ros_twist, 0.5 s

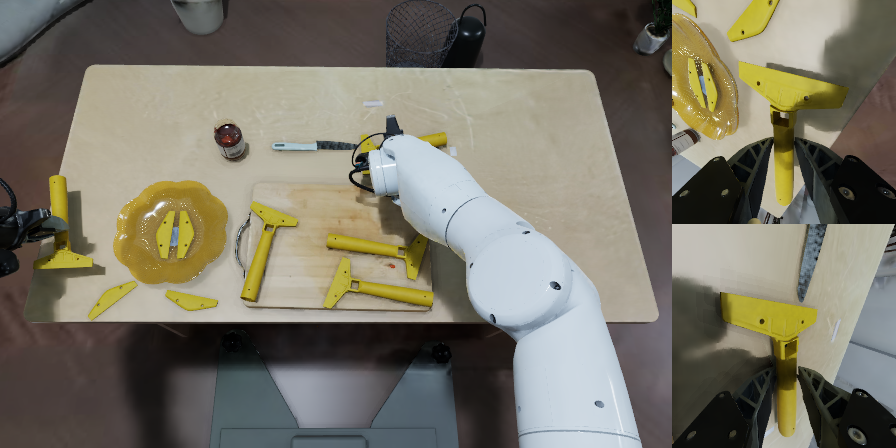R 673 -100 23, 63 -5 -77, 76 25 61, 23. L 428 529 62, 34 -25 -90, -29 89 -36, 23. Camera 154 11 851, 38 1 -93, 6 -100 2

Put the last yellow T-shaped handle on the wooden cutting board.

right_twist: {linear: {x: -0.001, y: -0.001, z: 0.053}, angular: {x: 0.00, y: 0.00, z: 0.00}}
right_gripper: {position: 0.015}
left_twist: {linear: {x: 0.000, y: 0.000, z: 0.000}, angular: {x: 0.00, y: 0.00, z: 0.00}}
left_gripper: {position: 0.015}
